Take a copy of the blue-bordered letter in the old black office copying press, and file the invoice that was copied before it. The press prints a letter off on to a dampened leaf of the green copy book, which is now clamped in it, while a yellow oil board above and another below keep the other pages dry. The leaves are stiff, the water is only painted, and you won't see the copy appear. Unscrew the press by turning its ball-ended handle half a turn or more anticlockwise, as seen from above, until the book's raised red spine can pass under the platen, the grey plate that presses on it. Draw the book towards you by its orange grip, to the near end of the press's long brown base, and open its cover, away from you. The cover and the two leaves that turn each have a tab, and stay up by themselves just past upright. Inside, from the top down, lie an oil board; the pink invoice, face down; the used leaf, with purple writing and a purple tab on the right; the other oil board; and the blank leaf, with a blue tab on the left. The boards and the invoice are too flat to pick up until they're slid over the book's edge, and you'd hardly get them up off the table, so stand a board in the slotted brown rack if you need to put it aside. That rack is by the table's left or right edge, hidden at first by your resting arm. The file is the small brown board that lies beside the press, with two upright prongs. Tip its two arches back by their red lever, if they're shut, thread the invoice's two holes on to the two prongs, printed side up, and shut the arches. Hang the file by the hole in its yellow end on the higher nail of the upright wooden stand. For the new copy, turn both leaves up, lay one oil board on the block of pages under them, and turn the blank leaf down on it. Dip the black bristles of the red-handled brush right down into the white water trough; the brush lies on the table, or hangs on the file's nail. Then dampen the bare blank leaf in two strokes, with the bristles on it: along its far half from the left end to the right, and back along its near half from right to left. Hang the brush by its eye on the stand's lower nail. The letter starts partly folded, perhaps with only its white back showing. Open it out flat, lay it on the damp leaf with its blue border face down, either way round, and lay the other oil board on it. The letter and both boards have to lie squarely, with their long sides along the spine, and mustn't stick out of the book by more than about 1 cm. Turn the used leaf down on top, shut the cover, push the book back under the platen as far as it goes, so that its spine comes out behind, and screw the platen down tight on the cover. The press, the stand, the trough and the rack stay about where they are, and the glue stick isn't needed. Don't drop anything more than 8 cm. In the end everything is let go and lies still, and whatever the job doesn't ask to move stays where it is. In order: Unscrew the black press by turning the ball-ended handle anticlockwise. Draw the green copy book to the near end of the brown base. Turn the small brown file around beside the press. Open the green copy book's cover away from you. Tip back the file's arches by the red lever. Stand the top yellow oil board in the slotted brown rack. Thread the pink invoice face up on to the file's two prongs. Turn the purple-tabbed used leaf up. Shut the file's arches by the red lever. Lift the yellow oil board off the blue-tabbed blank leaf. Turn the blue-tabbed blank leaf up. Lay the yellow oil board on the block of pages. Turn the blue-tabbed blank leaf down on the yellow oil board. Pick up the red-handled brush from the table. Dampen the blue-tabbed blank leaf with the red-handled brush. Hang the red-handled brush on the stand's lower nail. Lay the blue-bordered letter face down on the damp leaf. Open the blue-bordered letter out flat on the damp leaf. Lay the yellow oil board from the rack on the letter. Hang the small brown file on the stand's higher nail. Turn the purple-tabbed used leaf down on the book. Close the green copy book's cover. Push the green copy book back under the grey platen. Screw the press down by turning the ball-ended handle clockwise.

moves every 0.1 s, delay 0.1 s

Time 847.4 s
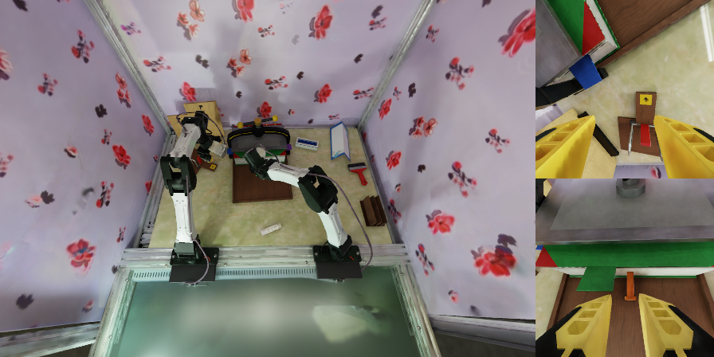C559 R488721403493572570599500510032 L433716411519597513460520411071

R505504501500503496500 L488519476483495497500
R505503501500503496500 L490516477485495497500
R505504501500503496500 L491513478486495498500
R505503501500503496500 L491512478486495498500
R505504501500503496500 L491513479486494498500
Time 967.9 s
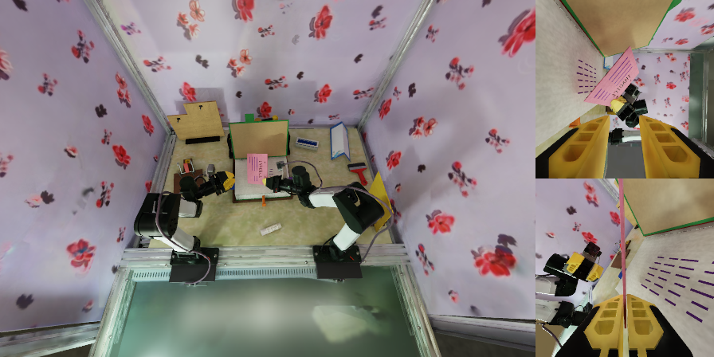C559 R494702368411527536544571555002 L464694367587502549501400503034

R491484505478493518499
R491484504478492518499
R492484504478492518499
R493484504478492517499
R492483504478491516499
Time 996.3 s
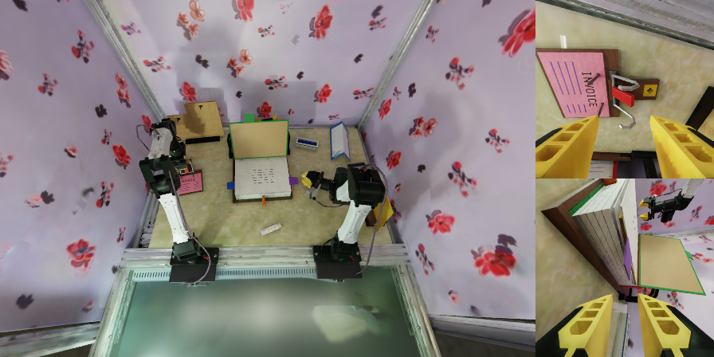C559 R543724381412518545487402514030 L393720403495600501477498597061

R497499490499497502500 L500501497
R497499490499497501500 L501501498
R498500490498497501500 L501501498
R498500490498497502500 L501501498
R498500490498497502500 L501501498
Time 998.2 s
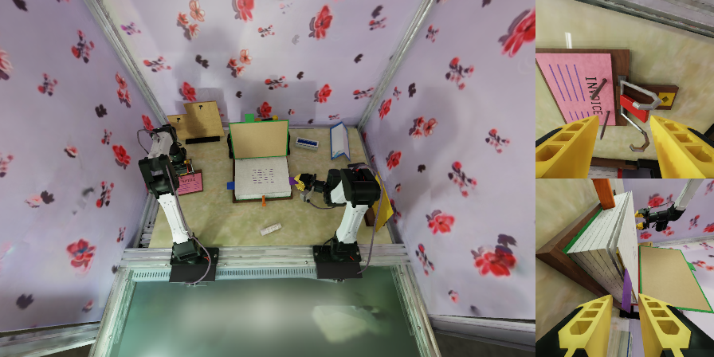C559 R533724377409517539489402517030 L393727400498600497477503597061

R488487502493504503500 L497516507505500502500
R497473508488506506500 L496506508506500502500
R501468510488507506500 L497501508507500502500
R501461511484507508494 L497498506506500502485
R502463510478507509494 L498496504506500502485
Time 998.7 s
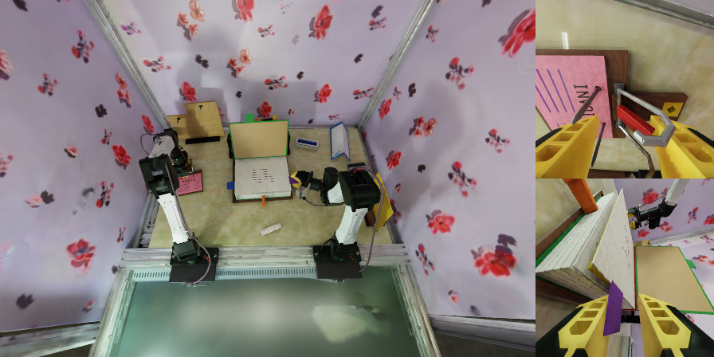C559 R528718378410516540494403524029 L392733400498600498477501597058

R501465509473507511500 L498493503505500502480
R501466510471507511500 L500491500504500501488
R500468512469507511500 L500488500505500501482
R500469513469506512500 L500488498505500501487
R500471516469507512500 L500488497504500501481
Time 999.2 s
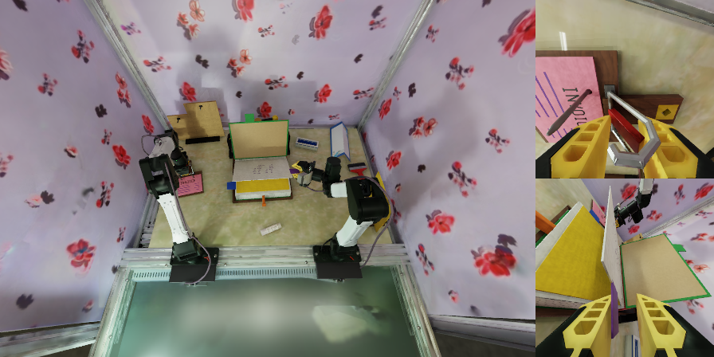C559 R528704383410516542507413548025 L392734400498600499477500597028

R499473517469507512500 L500490499504500502487
R499474519469507512500 L499491501505500502485
R499474521469507512500 L499491503506500502491
R498479524469506512500 L498490506507500502500
R498485526468506512500 L498489507507500502500
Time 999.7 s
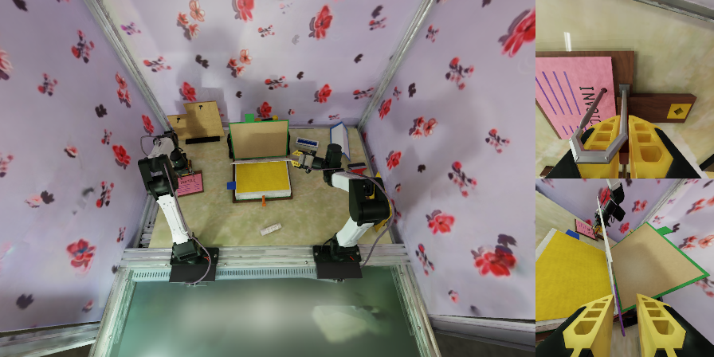C559 R527693392411516542522434572025 L393733397498600497477503597008

R497495528466506511500 L498489507507500502500
R497501528465506511500 L498489507507500502500
R497501529466506511500 L498483506506500502511
R497499530468507512500 L498477506506500502511
R497500530469507512500 L498474506506500502523
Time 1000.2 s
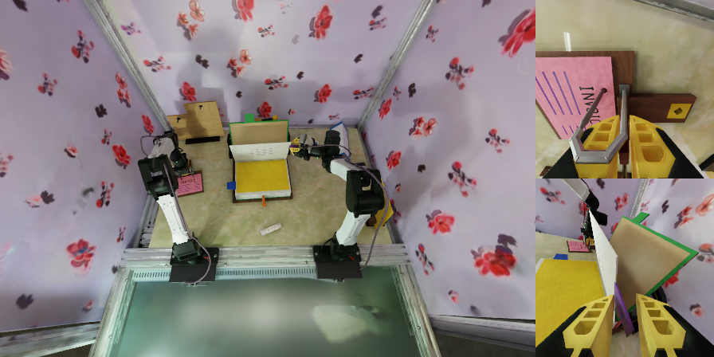C559 R526688404411518542534466587025 L393733397498600497477503597013

R496501531469507512500 L498471506506500502516
R496503532469507511500 L498460505506500502508
R496505532470506511500 L499450504505500502500
R497505520477505508500 L499442502505500502500
R498505509484504505500 L500439500505500502500
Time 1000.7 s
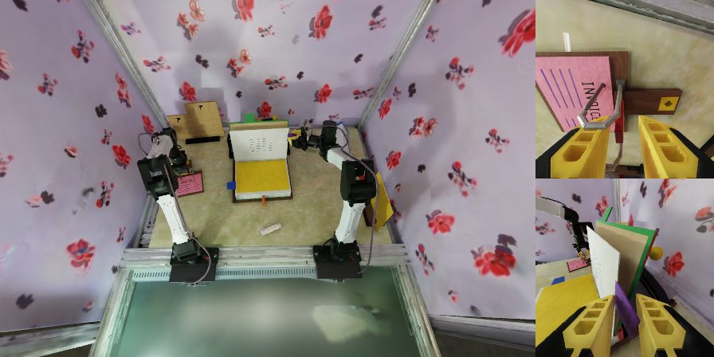C559 R524687418411519542543500590025 L392728399498600498477501597032

R512502501492502503500 L501452496504500501500
R522499501497500501500 L502465494503500501500
R528498501 L502475494
R523498500500498501500 L501478497503500501500
R519497498 L500481499504500501500
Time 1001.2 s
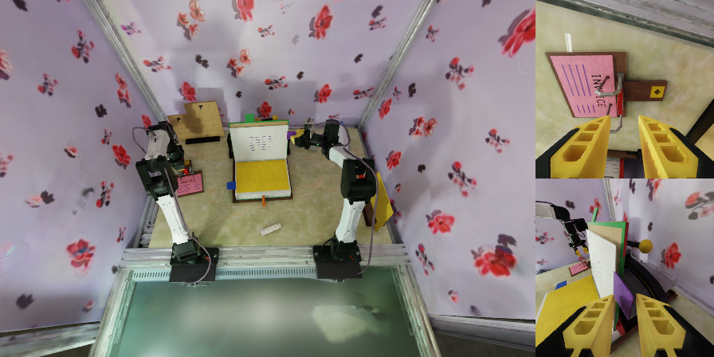C559 R530688420412519543546509589025 L392720398498600498477502597032

R513498496500496501500 L500484501504500501500
R512499496500496500500 L500486501503500501500
R512498497500497500500 L500487501503500501500
R512499498 L500488501503500501500
R511499497 L500490502
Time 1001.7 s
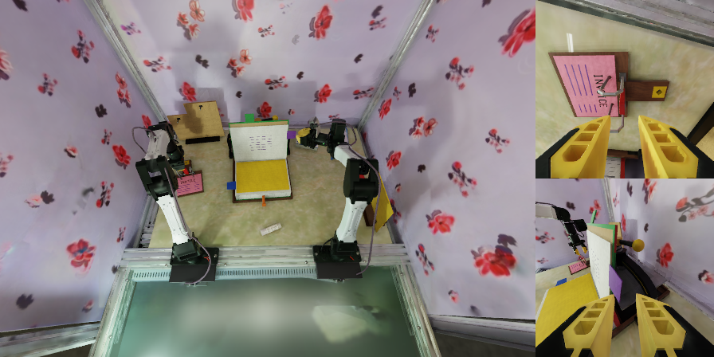C559 R535687420412519543545508589025 L392719398498600497477502597032

R507499497499497501500 L500490502
R504499497499497501500 L500490502
R502499497500497501500 L500490502
R502502498501498500500 L500490502
R503504500502499500500 L500490501
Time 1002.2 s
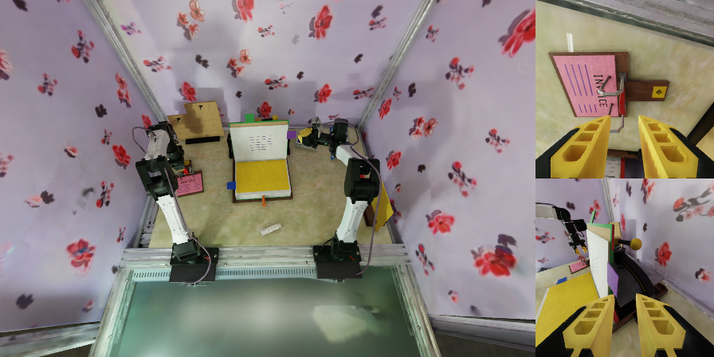C559 R537687421412519543545508589025 L392719398498600497477502597032

R503505501503500500500 L500490501
R503504501 L500491502
R503502500 L500491501
R503502499 L500491501
R503503498 L500491501
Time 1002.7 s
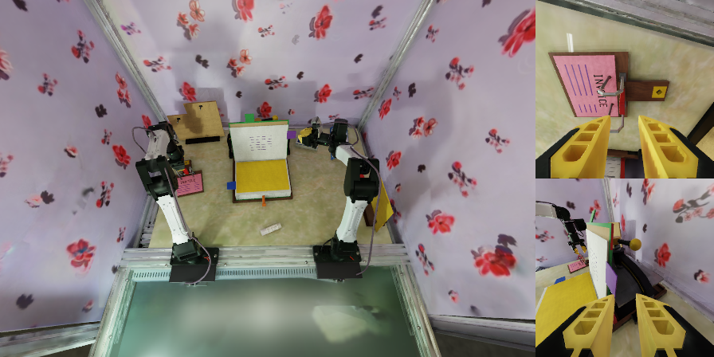C559 R537688421412518543545506589025 L392719398498600497477502597032

R503504498 L500491502
R503504498 L500491502
R503504498 L500492501
R503504498 L500494501
R503504498 L500494501
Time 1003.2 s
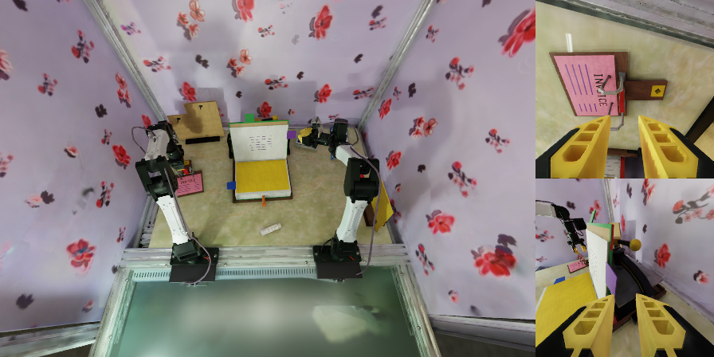C559 R537688421412518543545506589025 L392718398498600498477501597032

R503504498 L500495501
R502503499 L500495501
L500495501
L500495501
L500495501
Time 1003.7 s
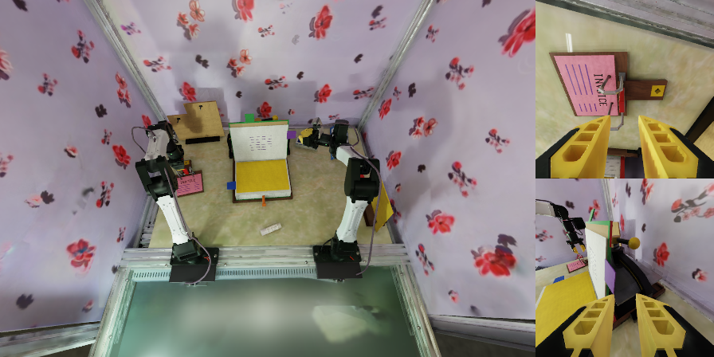C559 R538689421412518544546506589025 L392718398498600498477501597032

L500495501
L500498501
hold
L500502500
L500502500
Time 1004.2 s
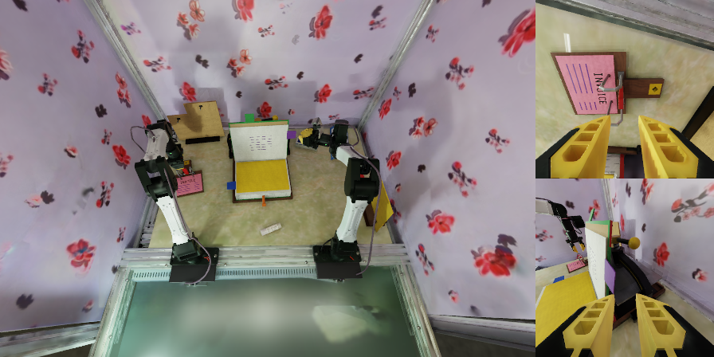C559 R538689421412518544545506589025 L392717398497600500477500597032

L500502500
L500502500
L500502500
L500502501
hold
hold
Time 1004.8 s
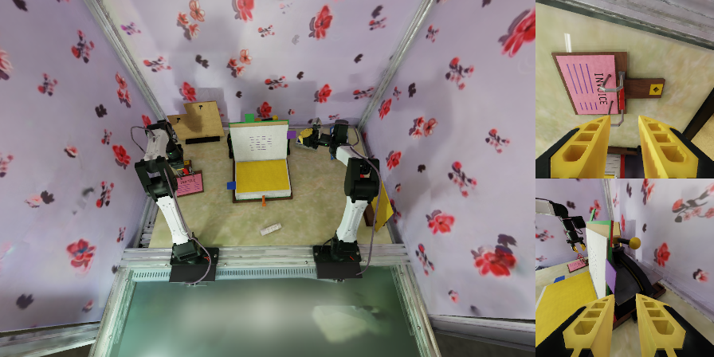C559 R538689421412518543545506589025 L392717398498600499477500597032

hold
R500506494493501504505 L507498502501508500500
R500511489487503508505 L514495503503516500500
R501515485481505511505 L519492503504522500506
R501510485480506513500 L522490504505526500506
R501503487482507514500 L524490506506529499506
R502498488483507514500 L525493506506530499500
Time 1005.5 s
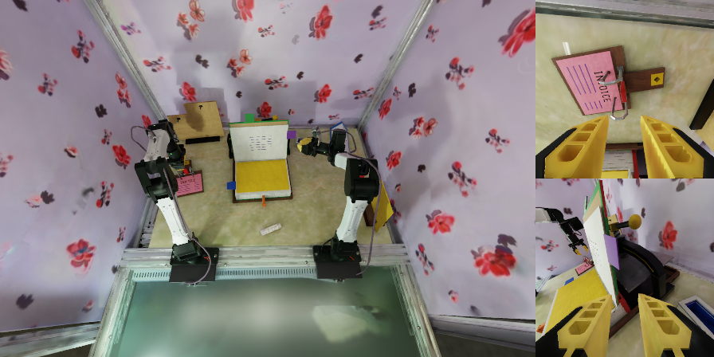C559 R538699415412519543547529584031 L396715397498600502495497600038

R502496488483508514500 L523495505506530499505
R502494489484508514500 L523496505507530499500
R503494488484509514506 L523495505507530499505
R503493489484509514506 L523495506508530500500
R503493490485510514500 L523495507508531500505
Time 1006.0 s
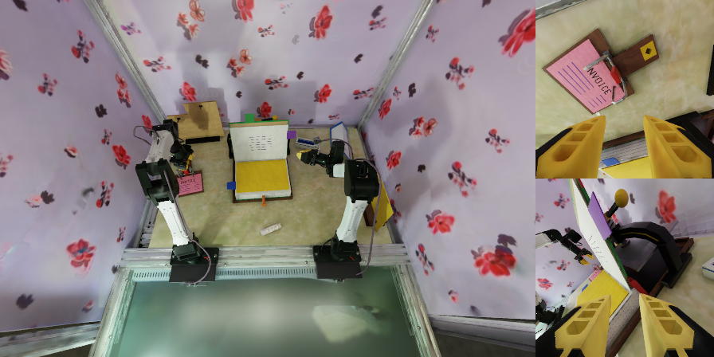C559 R537707407412517544545559568035 L404713397502600508529492595045

R503493492485510514500 L523496506508531500500
R504495492485511513500 L523497506508531499505
R504497493484511513500 L523497505508530499500
R504499492483512513500 L524497506508530499505
R504501492483512514500 L525496506509530499500
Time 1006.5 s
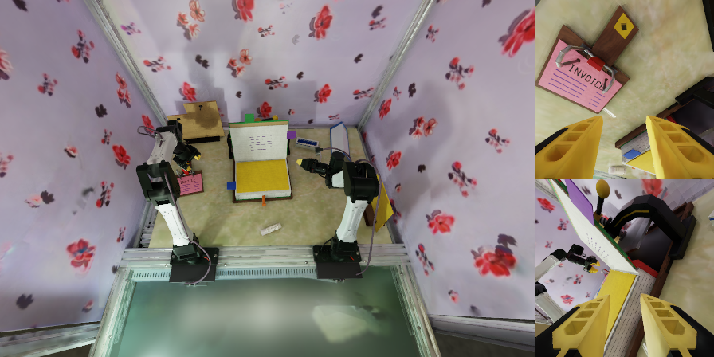C559 R538711400412515546538580546036 L411712396507599512560486579052

R504503491483512514500 L526496506509531499500
R504505492483512514500 L526496505510531499500
R504506491482512514500 L526496505510531499506
R504506491482512514500 L526497504510530499506
R504506491483513514500 L527496504510530499506
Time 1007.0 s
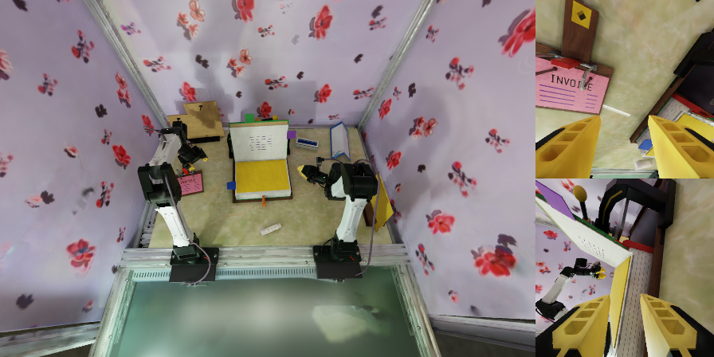C559 R539717392414514550526595519036 L419711395513598516583480553058

R504506492483513514500 L528496504510530499500
R504500498489510510500 L529496503511530499500
R503493505496508506500 L529496503511531498500
R502489510501506503500 L529496502511531498506
R502491510502506502500 L529496503511530498506
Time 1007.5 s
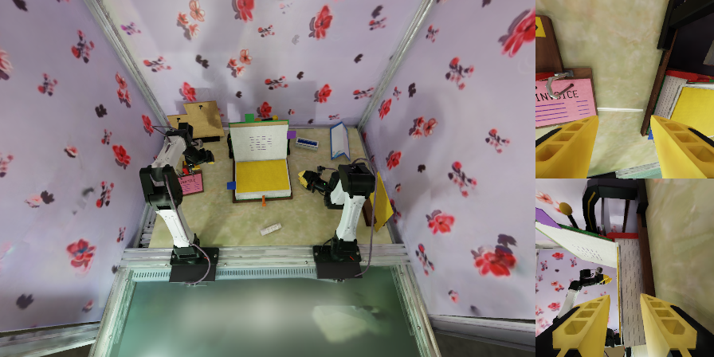C559 R540721387417513554515599499036 L428710393520596518595476520063

R502493509502505501500 L530496501511530498506
R502494508502505500500 L531496501511530498500
R502495508501505500500 L531496500511530498505
R502495508501505500500 L531496500512530497500
R502495508501505500500 L531496499512530497500
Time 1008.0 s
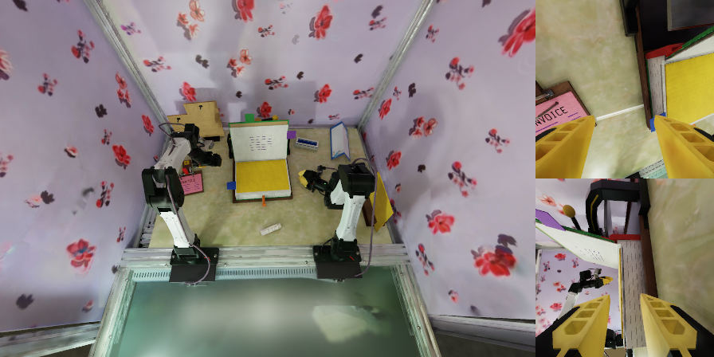C559 R540721387417512554514599499036 L437710391528594519596475484072

R501495508501504500500 L531496498512530497500
R501495508501504500500 L531496499512530497500
R501495507502504500500 L531497498511530497500
R501495506502503500500 L530498497511530496500
R501495506502503500500 L529499496511530496500
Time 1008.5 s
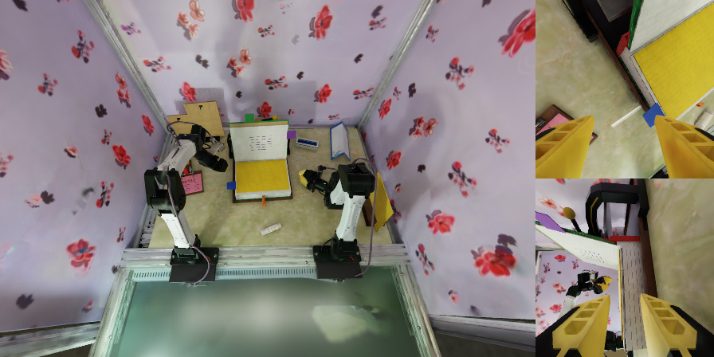C559 R540721388418513555514599498036 L445710388535592517584477451073

R501495506502503500500 L523498498509522496500
R501495506502503500500 L522498499509521496500
R501495505502503500500 L521497500509519496500
R501495505501503500500 L521498499508519497500
R501496505501503500500 L519498500507515497500
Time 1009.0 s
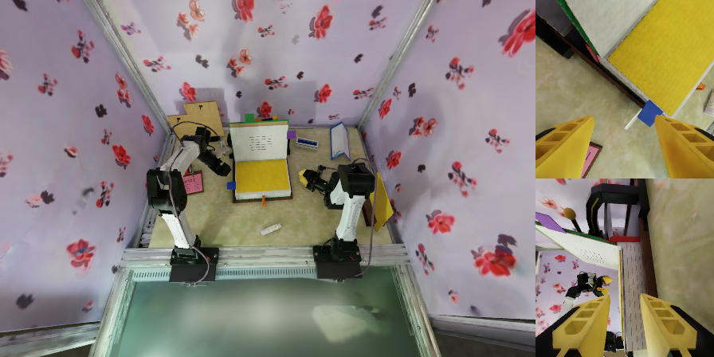C559 R540720388418512556514599498036 L451710385540590514568481429073

R501496505 L518498500506514496500
R501496505 L517499499506514496500
R501496505 L517500499506515496500
R501496505 L519501498506516496500
R501496505 L517500499505513496500
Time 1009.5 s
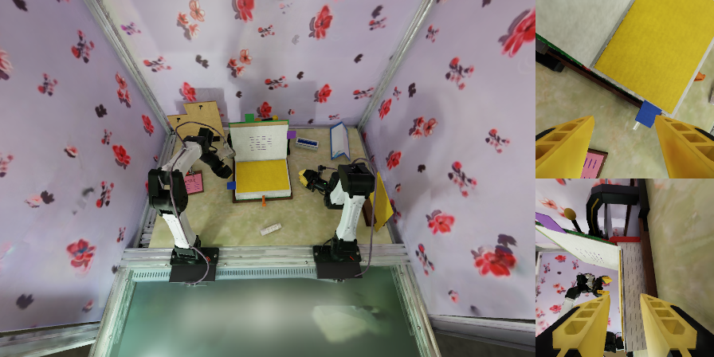C559 R540720388418513556514599498036 L454711384543590512556484419073

R500496504 L514499500504509496500
R500496503 L511499501503506496500
R500495503 L510499502502504496500
R501495502 L510499502502503497500
R500495502 L510499502502503497500
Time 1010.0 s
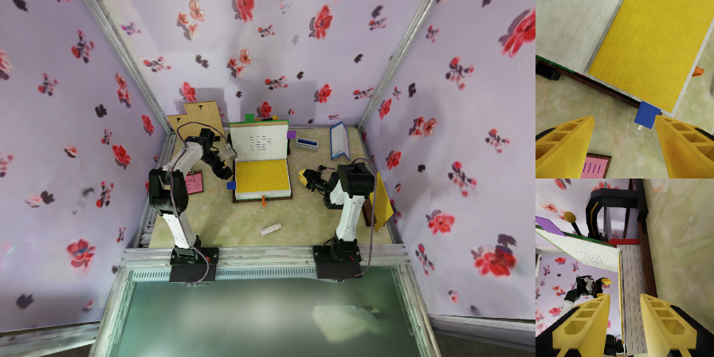C559 R540721389419513557514599497036 L455711383544589512550486415073

R500495502 L510499502502503497500
R500495502 L510499502502503497500
R500495502 L510499501501502497500
R500495502 L510499501501502497500
R500495502 L510499501501502497500
R500495501 L510499501501502497500
R500496501 L509499501501502497500
R500495501 L508499501501502497500
R500495501 L505499501501501497500
R500495501 L504500501
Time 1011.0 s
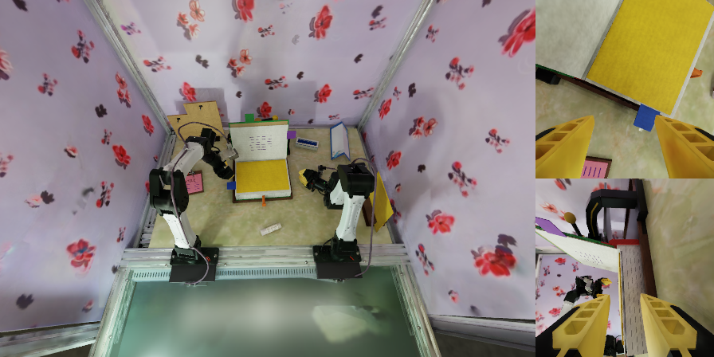C559 R540721389419513558514599497036 L456711383545588512549487414073

R500496501 L503500501
R500495501 L503499501
R500496501 L503499501
R500496501 L503499501
R500496501 L503498501
R500496501 L503498501
R500496501 L503498501
R500496501 L503498501
R500496501 L503498501
R500496501 L502498501
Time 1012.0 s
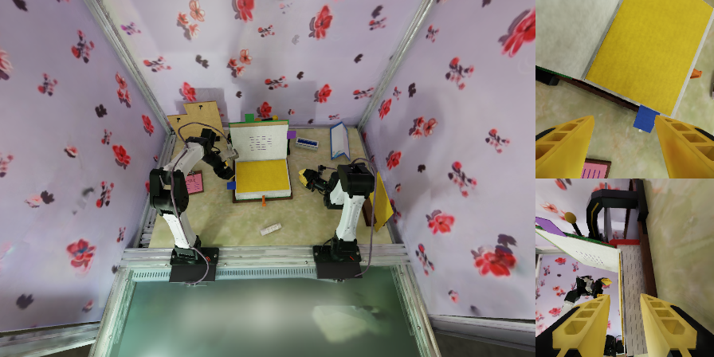C559 R540720389419513558514599498036 L457711383546588512549486414073

R500497501 L502499501
hold
hold
L505502498503508500500
L509504496505516500500
L509504496505515500500
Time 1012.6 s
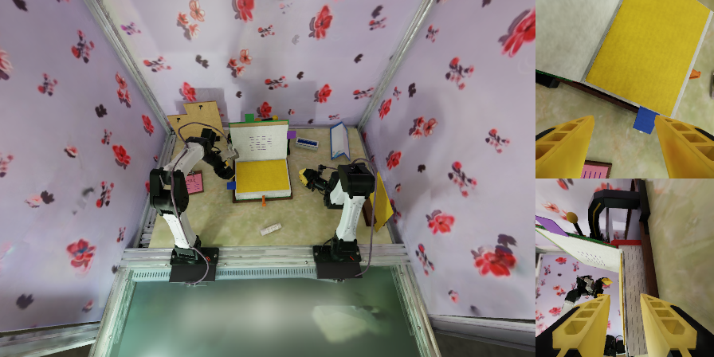C559 R540720389419512558514599498036 L458711383547587512546487412073

L508507496505516500500
L506510496505516500500
L506511496505517500500
L506513496504517500500
L506514497504517500500
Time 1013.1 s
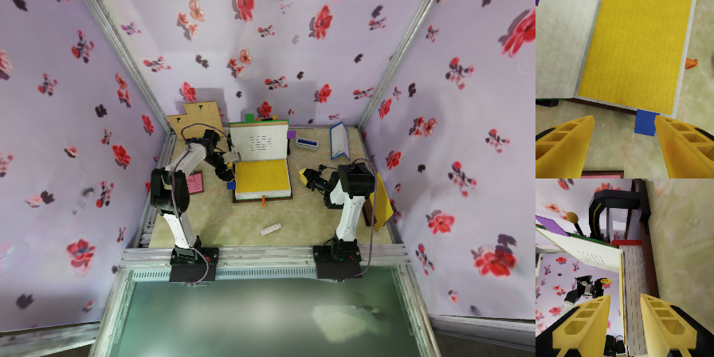C559 R540720389419512558514599499036 L460711382550586510528495404073

L505517497504517500500
L503519497502514501500
L502519497500510501500
L501517498498506501500
L501517498496503501500
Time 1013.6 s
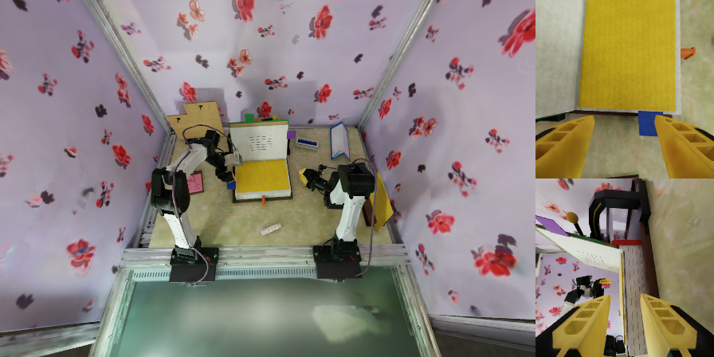C559 R540720389419512558514599499036 L462711381552585509512503401073

L500517497495502501500
L500517497495501500500
L500517498495501500500
L500517498495501501500
L500516498495501501500
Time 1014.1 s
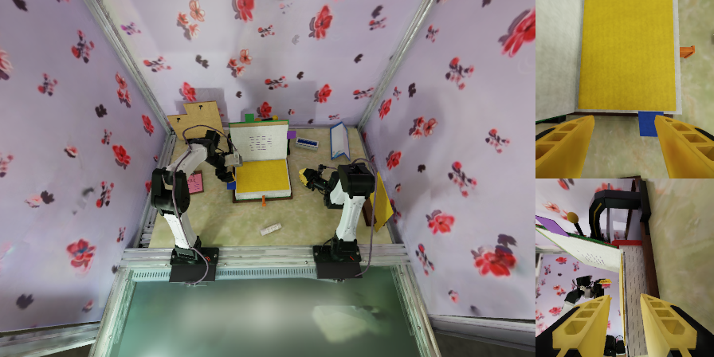C559 R540719389419512558514599499036 L462712381552585508510504401073

L500517498495500501500
L500516498495500501500
L500517498495500501500
L500516498494500501500
L499516498494500501500
L499517497494500501500
L500516498495500501500
L500516498495500501500
L499516497494500501500
L499516497494500501500
L500516497494500501500
L499516498494500501500
L499516498494500501500
L500516498494500501500
L500516498495500501500
L500516498495500501500
L499516498494500501500
L499516497494500501500
L500516497494500501500
L500516498494500501500
L500516498494500501500
L500516498494500501500
L499516498495500501500
L500516498495500501500
L500513498496500501500
L499511498496500501500
L499511498496500501500
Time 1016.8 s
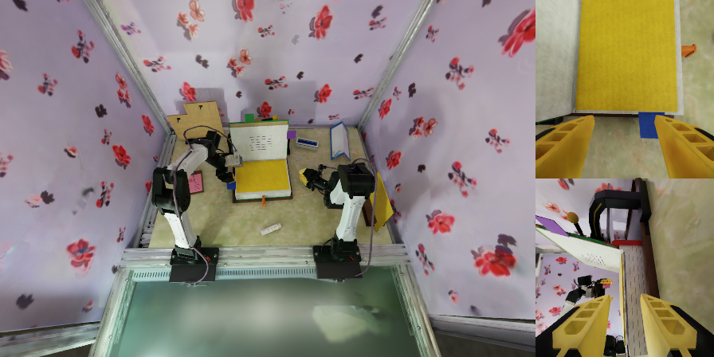C559 R540719389419512558514599499036 L462713381552585507510503401073

L499511498496500501500
L500510498496500501500
L499510499496500501500
L500508499
L500505500
L500504500
L500504500
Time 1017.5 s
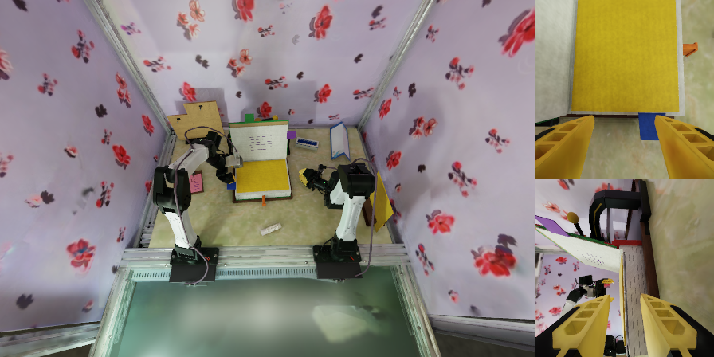C559 R540719389419512558514599499036 L462715381552585506510501400073

L500504500
R494506507498500500500 L500511500497499500500
R488512514495500500500 L500517500496497501500
R483513516495500500500 L500519501497497501500
R483518513493501500500 L500519500498497501500
R485523510491502500500 L500518500499497501500
R487525510491503500500 L500517501
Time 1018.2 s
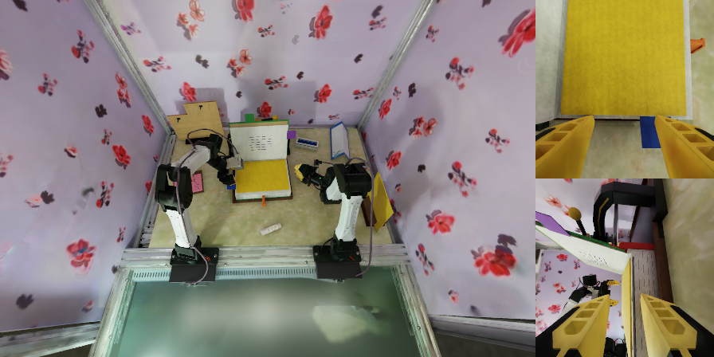C559 R534717394418510556514599503036 L462720381551586504510498401073

R487524512492503500500 L499517501
R487523512492503499500 L499517501
R492522508492502499500 L501511505500498502500
R497521504492502499500 L502508508501498503500
R502522500492502499500 L504507508501498503500
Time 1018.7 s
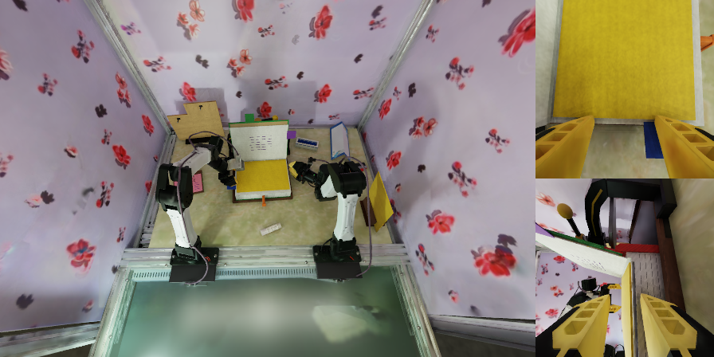C559 R528718398418510557514599502036 L463722382552585505511500401073

R502522499493502499500 L506506509501498503500
R502521499494502500500 L510506510502498504500
R502520499494501500500 L513506510502497504500
R501520498494501500500 L516506510501497504500
R501518499495501499500 L516506510501497504500
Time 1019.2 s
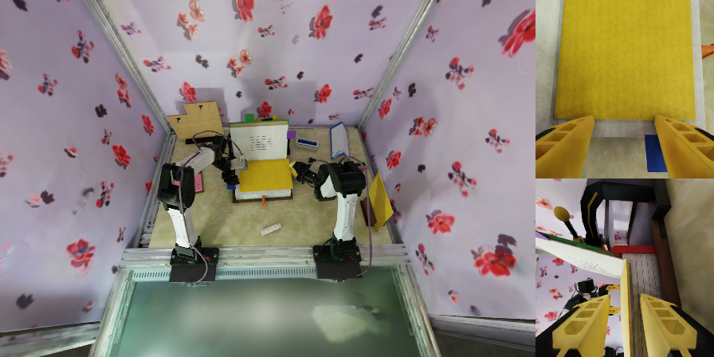C559 R528719399419512557514599500036 L468722382552585506510500401073

R501517499495501499500 L515507510501497504500
R501517498495501499500 L515507509501497504500
R501518498495501499500 L509508508501496504500
R501517498495501499500 L503508508501496504500
R502513495495501499490 L492494504500497503500
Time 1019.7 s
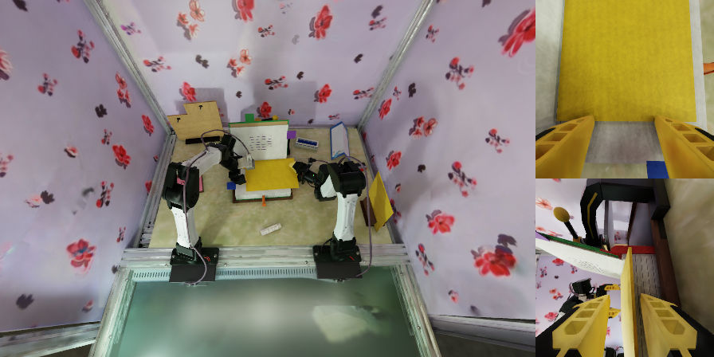C559 R529719399419512558514599499036 L475722384552585506510501401073

R502509493495500499490 L485480501500498503500
R502508492495500499495 L485477500500499503500
R502507491495500499486 L483468499500499502500
R502504491496500499486 L479460497501499500500
R502502492496500500480 L474454496
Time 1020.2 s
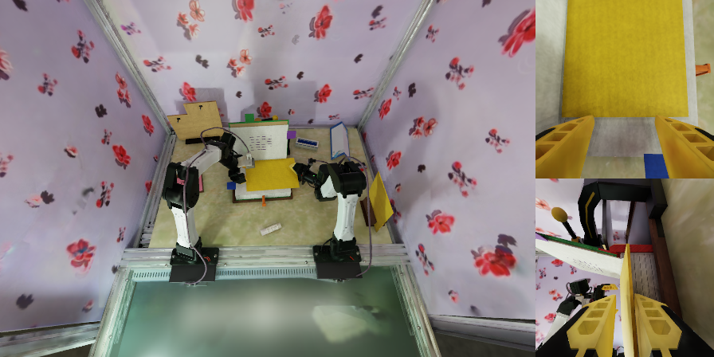C559 R529719398419513557514599498017 L474719383552586505510499400073

R502501493496500500486 L473450495
R502502494497500499500 L480456495
R502511494496501498500 L487468494
R502517493494501498500 L492479493
R505511493495500498500 L497490493500501500500
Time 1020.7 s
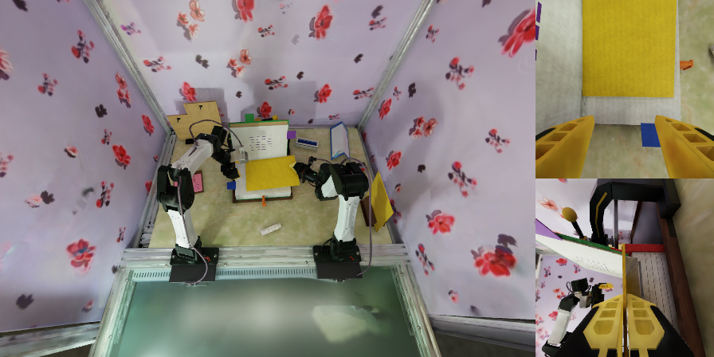C559 R529715398419510557512599499003 L468709384551586506511500401073

R507506492495499498498 L501496494500501500500
R508504492495499498498 L502499495
R506501493496499498498 L500499496
R505500494497499498498 L500498496
R504500495498498498498 L500497497
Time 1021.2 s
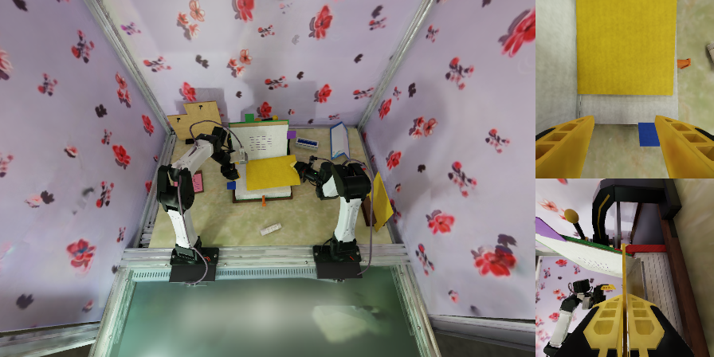C559 R529713398419512558513599498003 L468710383551586504510499401073

R503499495498498498498 L500496497
R503499496 L500496498
R503500496 L500496498
R503502496 L499496498
R503504496 L499496498
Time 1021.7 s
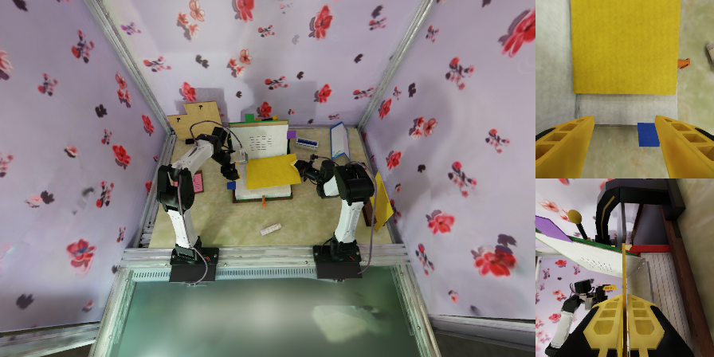C559 R530711398419513558514599497003 L468710382551586504510499401073

R500502496501499500498 L499496498
R498499496503499500498 L499496498
R498499496503499500498 L499496498
R500499497 L499495498
R501499497 L500495499
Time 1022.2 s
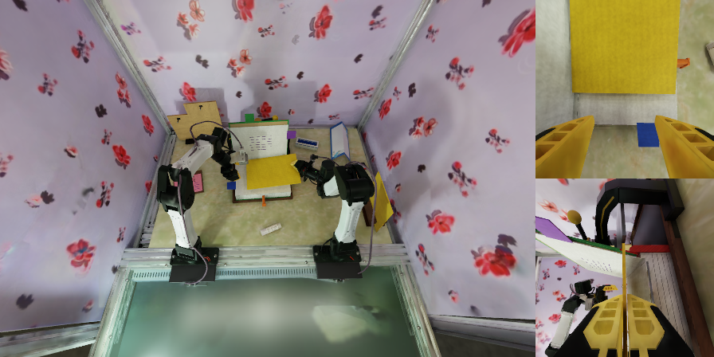C559 R530711398419513558514599497003 L468711382551586504510498401073

R501500497 L500494499
R501501497 L500494499
R501502497 L500494499
R501502497 L500494499
R501503497 L500494499
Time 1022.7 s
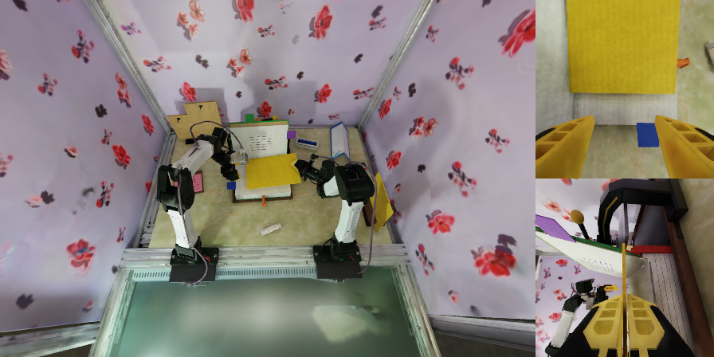C559 R530710398419512558514599499003 L468711382551586503510498401073

R501503497 L500494499
R501503497 L500494499
R501503497 L500494500
R501503498 L500494500
R501503498 L500495500
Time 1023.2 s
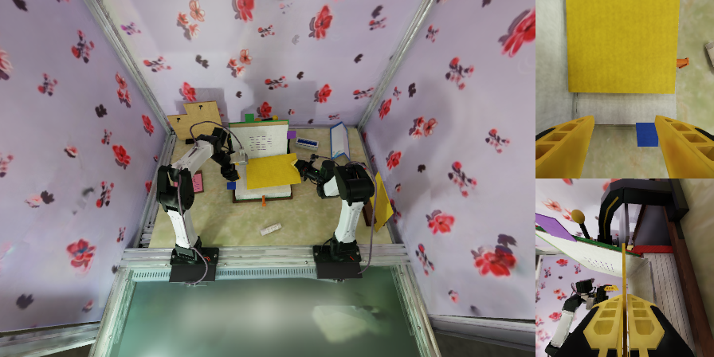C559 R530710398419512558514599499003 L468710382551586504510498401073

R501503498 L500495500
R501503498 L500495500
R501503498 L500495500
R500503498 L500496500
R500503498 L500497500
R500503498
R500503498
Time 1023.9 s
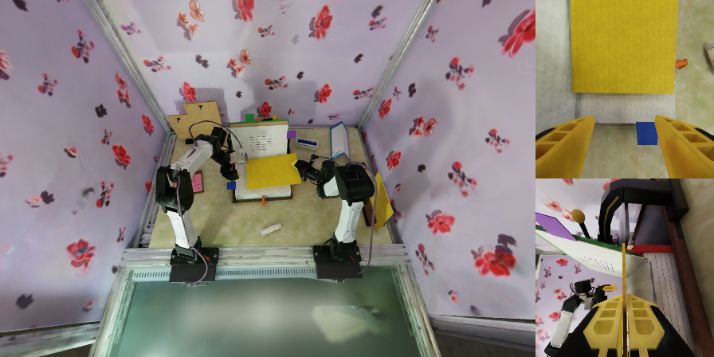C559 R530710398419512558514599499003 L468709382551586505510499401073

R500503499
R499503499
R499503499
R500502499
R500503499
R507490497 L494503502505502499495
R513477494500499500498 L489505505510503498495
R516468491500498501498 L486505507514503497500
R520463491499498502498 L484500512518504495492
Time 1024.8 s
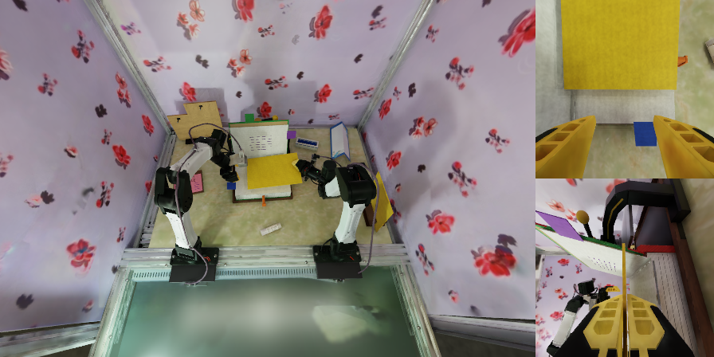C559 R532705397420510559514599501003 L467711380552585506508502400069

R520468488496498503498 L481496517521504495493
R519477487493497504498 L481495518521504495500
R517476487491498505498 L482493518521504495493
R515474487491498506498 L482493516521505494493
R513473488491498506498 L482492515521505495500
